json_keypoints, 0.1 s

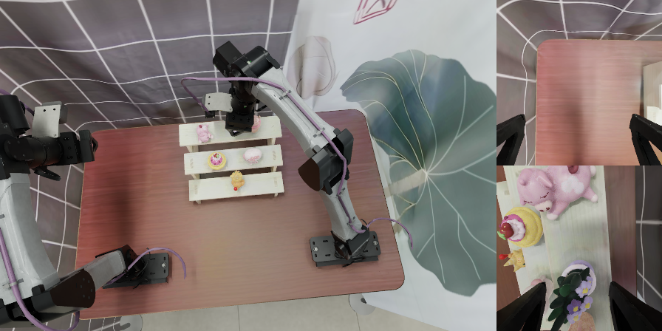R 345 -22 206, -5 26 -96, 99 -12 -8, 54. L 273 354 309, 46 -1 -89, 1 -100 1, 90. Camera -31 -33 941, 32 -2 -95, -10 -100 -1
{"right": {"points": [351.4, -53.5, 321.4, 308.9, -17.9, 208.8, 382.0, -26.5, 202.7]}, "left": {"points": [218.4, 354.4, 416.0, 273.4, 298.9, 309.8, 272.9, 408.5, 308.7]}}

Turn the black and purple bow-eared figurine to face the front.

{"right": {"points": [353.0, -47.4, 310.2, 309.8, -14.6, 196.9, 383.2, -23.9, 190.5]}, "left": {"points": [218.4, 354.4, 416.1, 273.4, 298.8, 309.8, 272.9, 408.4, 308.8]}}
